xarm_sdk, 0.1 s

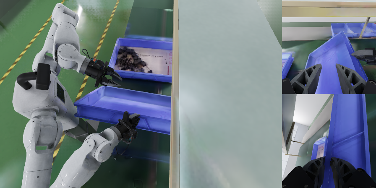R 417 -217 337, 77 46 -44, -17 -52 -84, 13. L 368 -54 443, 77 -43 -47, -48 -87 1, 27. Camera 355 -491 1038, 14 49 -86, 96 -28 0
right.set_servo_cartesian([416.9, -216.8, 337.2, -117.9, -18.9, -49.3])
right.set_gripper_position(139)
left.set_servo_cartesian([368.1, -54.3, 443.5, 178.2, -62.2, -27.4])
left.set_gripper_position(291)

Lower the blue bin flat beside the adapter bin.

right.set_servo_cartesian([415.4, -219.3, 334.9, -117.2, -18.6, -49.5])
right.set_gripper_position(0)
left.set_servo_cartesian([371.8, -42.8, 445.2, 175.3, -62.9, -24.8])
left.set_gripper_position(304)
